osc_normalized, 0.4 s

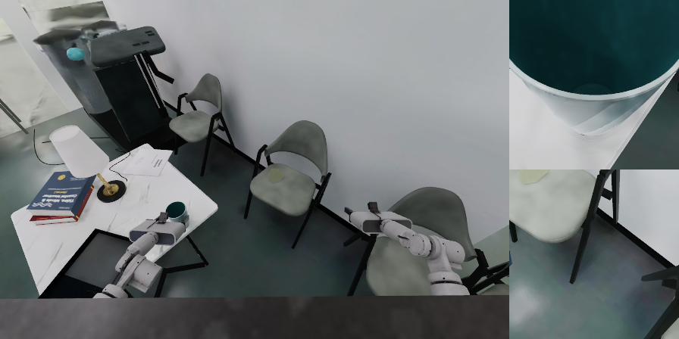R 524 -425 154, 74 1 -67, 0 -100 -1, 94. L 527 330 105, 79 -8 -61, -10 -100 0, 94. Base. Camera 59 -3 918, 67 0 -74, -1 -100 0

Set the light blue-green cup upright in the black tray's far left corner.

[0.000, 0.000, 0.000, 0.000, 0.000, 0.000, -1.00, 0.140, -0.017, -0.093, 0.013, 0.039, 0.001, -1.00, 0.000, 0.000, -0.002]
